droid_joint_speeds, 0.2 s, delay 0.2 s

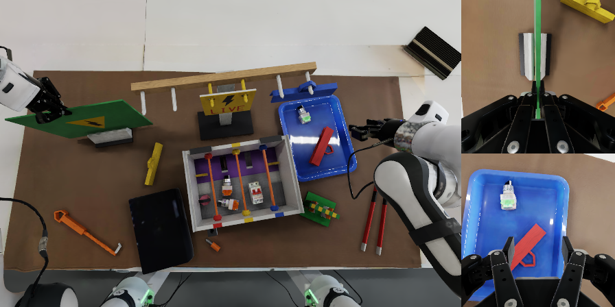R joints -8 0 5 -122 14 146 -30, 645 -420 208, 42 12 -90, 28 -96 0, 59. L joints -23 27 37 -70 -18 91 95, 666 486 266, -4 -2 -100, -98 -18 4, 6. Camera 454 18 866, 15 -2 -99, 0 -100 2

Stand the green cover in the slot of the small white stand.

[0.00, 0.00, 0.00, 0.00, 0.00, 0.00, 0.00, 0.32, -0.01, -0.01, 0.00, -0.06, 0.00, 0.05, 0.00, 1.00]
